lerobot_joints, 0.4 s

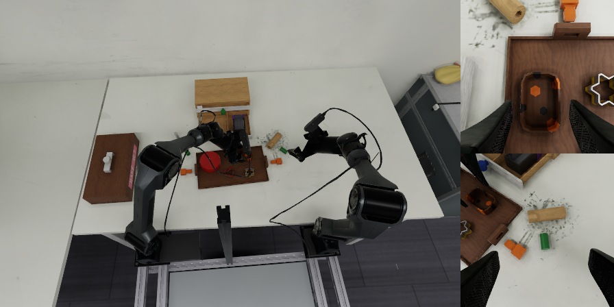R joints -15 79 -41 54 42 -92, 315 -251 135, 50 44 -75, 66 -75 0, 89. L joints -35 120 -81 -39 40 79, 341 -37 39, 5 -52 -86, -100 -7 -1, 57. Camera -171 18 954, 49 -1 -87, -5 -100 -1
{"right_j1.pos": -14.8, "right_j2.pos": 79.2, "right_j3.pos": -41.1, "right_j4.pos": 54.1, "right_j5.pos": 42.3, "right_j6.pos": -91.8, "right_grip.pos": 89, "left_j1.pos": -35.4, "left_j2.pos": 120.3, "left_j3.pos": -81.0, "left_j4.pos": -38.6, "left_j5.pos": 40.2, "left_j6.pos": 79.1, "left_grip.pos": 57}

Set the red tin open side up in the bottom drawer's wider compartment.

{"right_j1.pos": -14.8, "right_j2.pos": 79.2, "right_j3.pos": -41.1, "right_j4.pos": 54.1, "right_j5.pos": 42.3, "right_j6.pos": -91.8, "right_grip.pos": 90, "left_j1.pos": -30.2, "left_j2.pos": 110.4, "left_j3.pos": -71.6, "left_j4.pos": -34.7, "left_j5.pos": 42.3, "left_j6.pos": 76.6, "left_grip.pos": 82}
